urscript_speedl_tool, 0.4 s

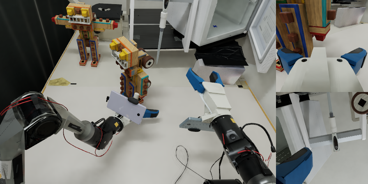R 235 435 474, -9 10 99, -98 -19 -7, 75. L 50 656 526, 54 22 81, 83 1 -55, 0. Camera 705, 4 75 66, 100 -5 0

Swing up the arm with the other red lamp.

speedl(in_tool([0.000, 0.000, 0.000, 0.00, 0.00, 0.00]), a=5) # right
rq_move(120) # right
speedl(in_tool([0.039, 0.005, -0.011, 0.00, 0.00, 0.00]), a=5) # left
rq_move(255) # left
